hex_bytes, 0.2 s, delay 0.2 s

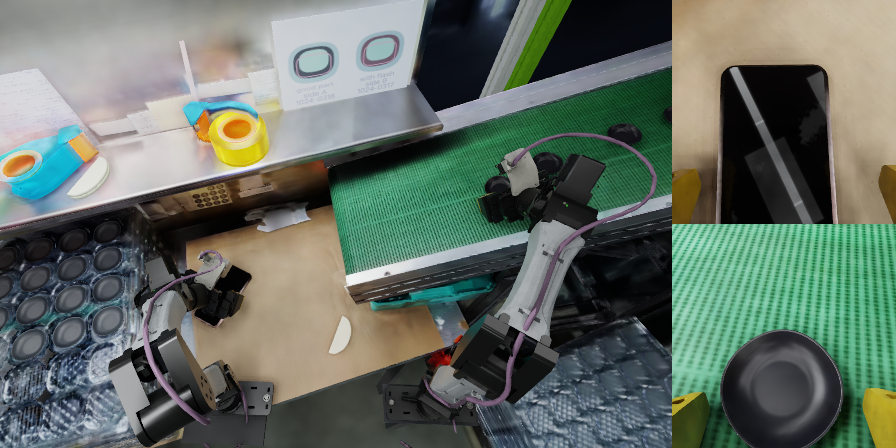R 355 634 469, -9 64 76, 92 -25 32, 81. L -307 878 346, 28 82 49, 89 -3 -46, 94. Camera 927, -1 85 52, 100 2 0

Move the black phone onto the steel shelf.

80080080080080080026A7AB80186F8007F77FD000
